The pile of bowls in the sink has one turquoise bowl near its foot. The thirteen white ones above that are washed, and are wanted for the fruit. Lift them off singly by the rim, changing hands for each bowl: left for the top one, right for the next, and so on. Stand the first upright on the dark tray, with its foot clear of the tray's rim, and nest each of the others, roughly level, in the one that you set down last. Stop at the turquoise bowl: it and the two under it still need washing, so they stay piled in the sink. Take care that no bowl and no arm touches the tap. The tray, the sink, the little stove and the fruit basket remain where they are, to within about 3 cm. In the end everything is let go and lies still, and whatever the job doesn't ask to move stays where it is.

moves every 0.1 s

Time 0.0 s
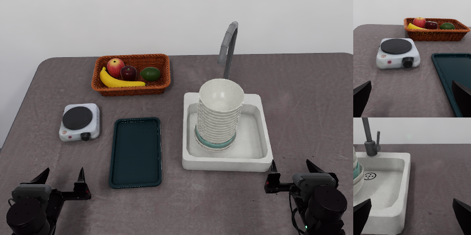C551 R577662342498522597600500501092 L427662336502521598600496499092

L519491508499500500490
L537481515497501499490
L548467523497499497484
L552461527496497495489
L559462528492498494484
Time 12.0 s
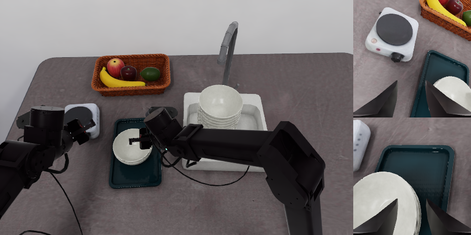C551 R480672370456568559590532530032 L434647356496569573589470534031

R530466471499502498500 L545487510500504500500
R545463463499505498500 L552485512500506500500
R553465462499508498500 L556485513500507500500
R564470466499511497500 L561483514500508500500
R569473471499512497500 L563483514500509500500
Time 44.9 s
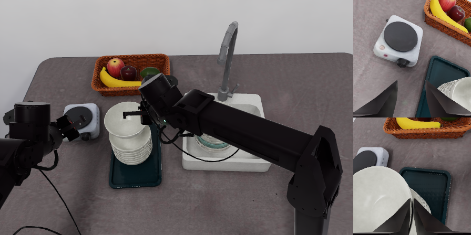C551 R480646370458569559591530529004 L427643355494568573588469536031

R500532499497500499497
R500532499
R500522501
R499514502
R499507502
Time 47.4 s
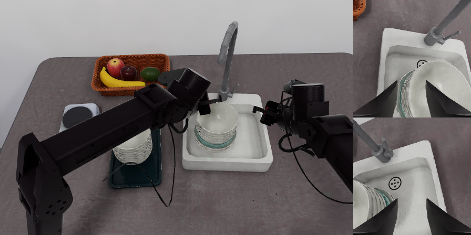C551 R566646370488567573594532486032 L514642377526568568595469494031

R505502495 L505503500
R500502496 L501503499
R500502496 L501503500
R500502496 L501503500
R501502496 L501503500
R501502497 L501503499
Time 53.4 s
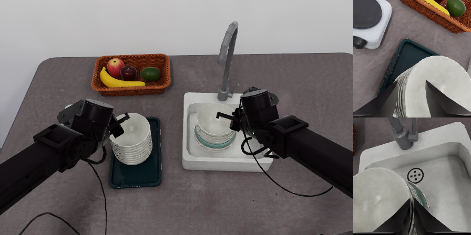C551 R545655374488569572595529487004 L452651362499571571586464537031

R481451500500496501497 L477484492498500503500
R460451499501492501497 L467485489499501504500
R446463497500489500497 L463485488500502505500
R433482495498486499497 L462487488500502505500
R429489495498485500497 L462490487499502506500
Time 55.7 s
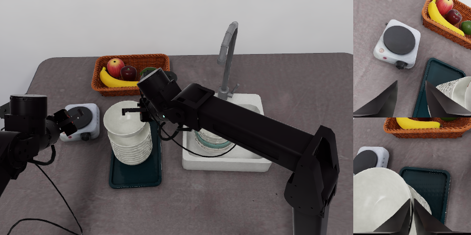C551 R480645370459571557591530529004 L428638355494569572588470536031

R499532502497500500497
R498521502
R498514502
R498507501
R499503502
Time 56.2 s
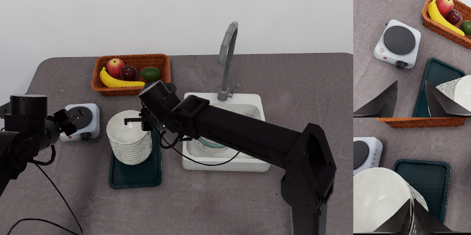C551 R479653371459572556591530529004 L428638355494569572588470536031

R500503501500500501529
R501502500500500501529
R501493500499500501521 L515500503500501500500
R502485499 L530501507500502500500
R522485498499501500500 L547502511501504499500
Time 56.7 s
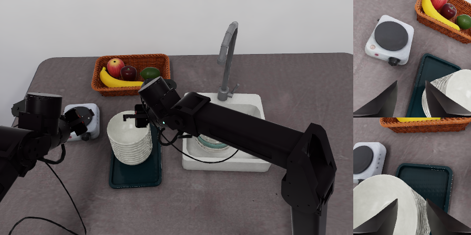C551 R480650371457570557590532529032 L436639356496570572590471533031

R544492495499502499500 L555501514502505499500
R564497496499506499500 L564501516502507498500
R571499496500508499500 L567501517501508498500
R575501495501510500500 L570502518501509498500
R575502495502512500500 L571504518501510499500
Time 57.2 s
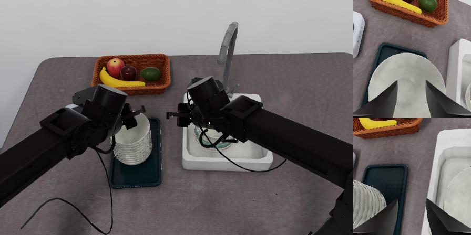C551 R511648370466571562594531516032 L467642365508570571594471519031

R575503495502512500500 L572505518501510499500
R575505496502513500500 L572506518501510499500
R576506495501513500500 L569507517501510499500
R574506495501512500500 L567509516501510499500
R570506494501510500500 L560509514501509499500
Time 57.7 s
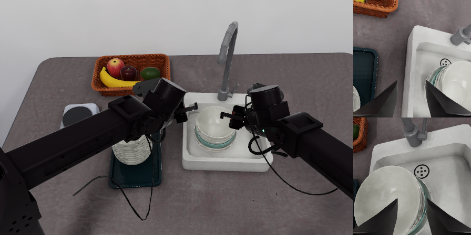C551 R548651370482569570595531494032 L500646373520569569596471502031

R566506494502508500500 L555510512500509499500
R549504495501505500500 L541507509500506500500
R534503496501502500500 L529506506500504500500
R515501497 L514504503
R504501497 L505503502
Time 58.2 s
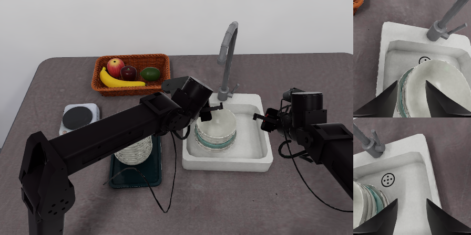C551 R567652369488568572594531486032 L515648377525569568595470495031

R498500498 L501502501
R499500498 L501503501
R499500498 L501503501
R499500498 L501503501
L500502500
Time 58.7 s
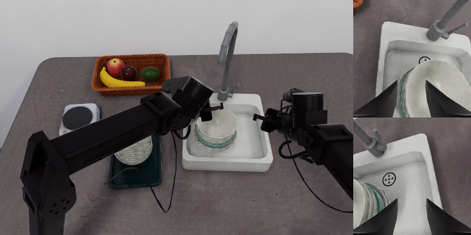C551 R567652369487568572594531487032 L515649377525569568595470495031

hold
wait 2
L502511500
L504522501
L504526501500501500489
L504523501500500499489
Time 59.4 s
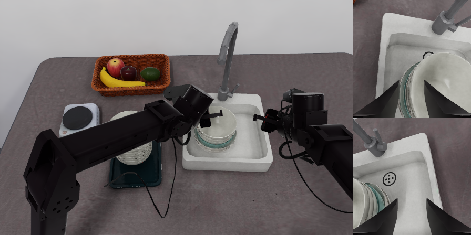C551 R567652369487568572594531488032 L516657377525570567596472495025

L503513501501500498487
L503507501501500498492
L502502500500500499490
L502500500500500499494
L501501500500500499489
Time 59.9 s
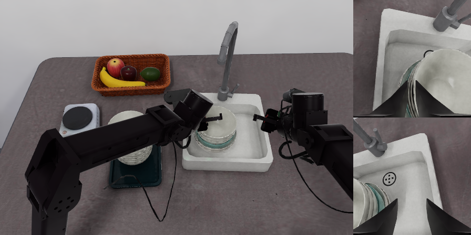C551 R567652369487568572594531488032 L516659377525569568595471494005

L501501500500500499492
L500494500
L500488500
L491469497500498500500
L483451495501496499498
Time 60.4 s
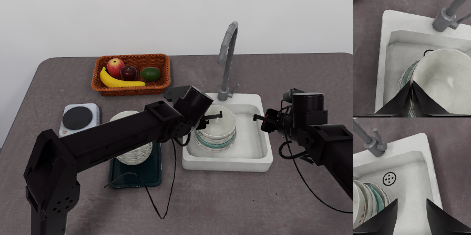C551 R567652368487568572594531488032 L515654376524571567596472495002

L461445491501491499499
L444450489502487499498
R490500503 L430466487501484500498
R480500506 L426476485501482500498
R470499509 L424483485501482499499
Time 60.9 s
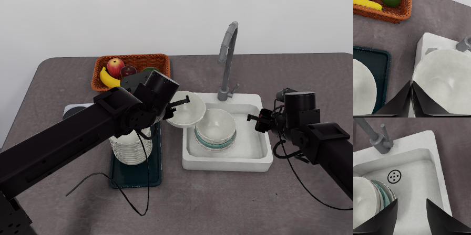C551 R561653369486568572595531489032 L487637369511570571595472513002

R468499511 L423486486502482499498
R467498512 L426492487502483499498
R469499512 L429496487502484499499
R476499510 L446499490502489499498
R483499507 L461501493502492499498
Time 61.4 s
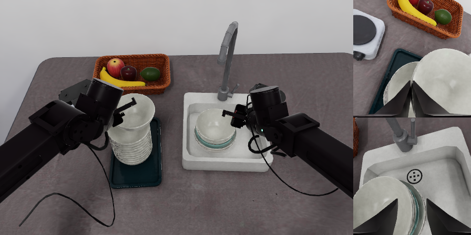C551 R547653373486568572595530489032 L456636361494570571589472535002

R492499505 L482499497502497499498
R497499503 L495496500
R500499502 L501494501502500498499
R500499502 L501494501502500498499
L501494501502500498499
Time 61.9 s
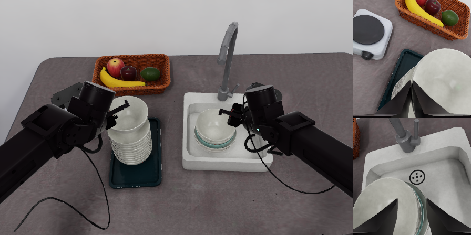C551 R546652373487568572595531489032 L453637361493570571589472536002

L501494501502500498499
L500495501
L500496501
L500498501
hold
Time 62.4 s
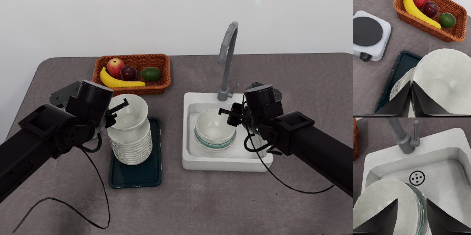C551 R546652374487568572594531488032 L453635361494569572589470536002

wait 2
R498511500 L499513500499500500499
R496522500 L498525501497500499499
R496527499500500500488 L498532500496500499499
R497524500500500500488 L500530501
R499514502501500500487 L501523501
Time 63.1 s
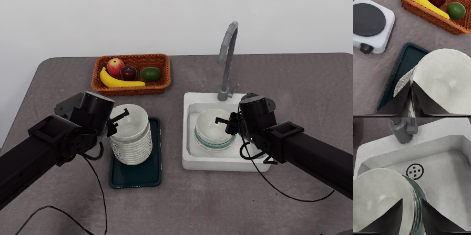C551 R544662373487568572595530488019 L452646361494572569588471537002

R500508501501500500493 L501516501
R500502501501500500491 L500508501
R500501500500500500494 L500505500
R500501500500500500489 L499503500499500501530
R500501499500500500492 L499503500499499501530
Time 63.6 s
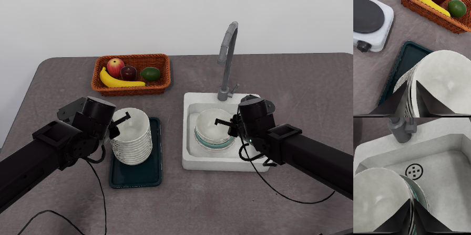C551 R545663374488568573595530488004 L453649361495571570588469537018

R499495499 L498495499499500501522
R499489499 L498487498499500501505
R490469499499498500500 L488482495
R481451499500496501497 L477484492498500502500
R461446499501492501497 L467486490498500503500
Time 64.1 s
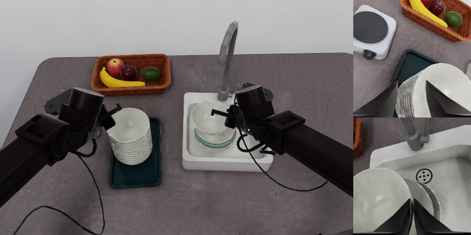C551 R539650374485567572595530492004 L447640361495569572587468538031

R448453496500489500497 L464486489499501503500
R436465495498486500497 L462488488499502503500
R433472495498486500497 L463489488499503503500
R430478497499485499497 L469493489499503503500
R428482497499485499497 L474495490498503502500
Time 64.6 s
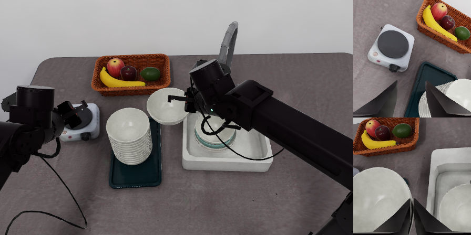C551 R506634372468568566594531514004 L430632356493567574587468538031

R430490497500486499497 L486500494498503501500
R431496496500486500497 L496503496497503501500
R446501497499490499497 L502505497497502501500
R460502499499493500497 L501505497
R481502500500497500497 L501505498
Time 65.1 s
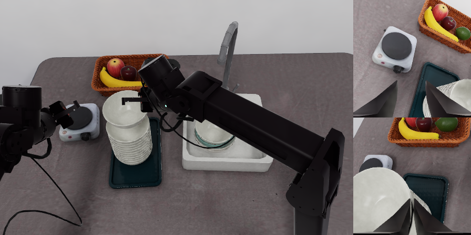C551 R480633371458568560591530529004 L428631355494568574588468536031

R494500500 L501505498
R499498500 L500504498
R499498501 L500502499
R499498501 L500502499
R499498501
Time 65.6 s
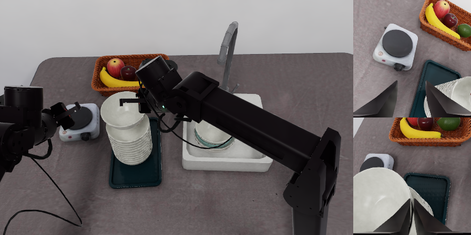C551 R480634370458569559591530529004 L428632355494569572588469536031

R499498501
hold
hold
hold
R500512501498500500497
R500524501495500500497
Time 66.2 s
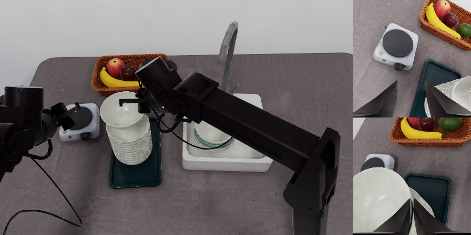C551 R479635371457569559590530530004 L428633355494569572588470536031

R501532500495500500497
R501532501496500500497
R500523501
R499514501
R499509501
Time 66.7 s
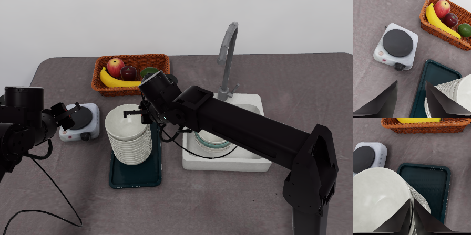C551 R480647371458572556591531529004 L428633355494569572588470536031

R499506500
R500503501500501501529
R500502501500501501529
R501494500499501500521 L518500503500501500500
R503487498 L537500506500502500500
